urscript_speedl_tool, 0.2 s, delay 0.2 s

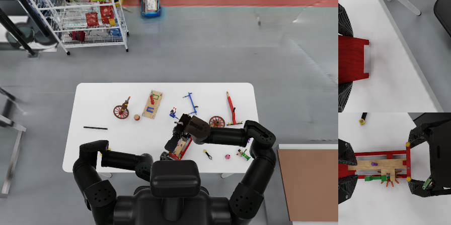R 57 1208 332, 2 100 2, -85 1 53, 17. L 20 1309 245, 25 86 43, -86 0 51, 74. Camera 1346, -1 93 37, 100 1 0

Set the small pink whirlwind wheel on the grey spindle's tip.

speedl(in_tool([-0.044, -0.133, -0.011, 0.00, -0.01, 0.24]), a=5) # right
rq_move(144) # right
speedl(in_tool([0.000, 0.000, 0.000, 0.00, 0.00, 0.00]), a=5) # left
rq_move(166) # left
